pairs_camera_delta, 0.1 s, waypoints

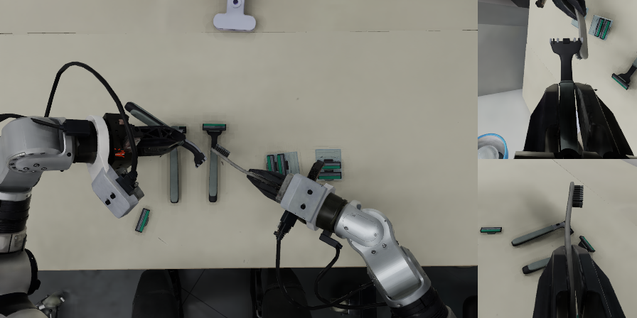R 24 25 738, -84 -39 38, 44 -90 5, 5. L -83 -24 669, 84 -2 55, -49 41 77, 13. Camera 852, 0 -19 -98

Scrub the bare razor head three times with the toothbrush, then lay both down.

R: position x=+10 y=+16 z=-49 rotation rx=+9.3 ry=-6.8 rz=-25.5 grip=-5 | L: position x=+26 y=+1 z=-29 rotation rx=+20.1 ry=-2.4 rz=+14.0 grip=-13
